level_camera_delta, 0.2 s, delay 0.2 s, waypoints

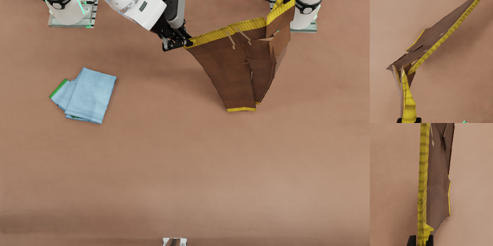R 8 620 443, 59 81 3, -7 10 -99, 12. L 212 450 434, 11 99 6, -55 2 83, 12. Camera 1040, 0 95 32, 100 0 0

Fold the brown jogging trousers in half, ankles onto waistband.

R497497494499500501488 L497502495500500500488
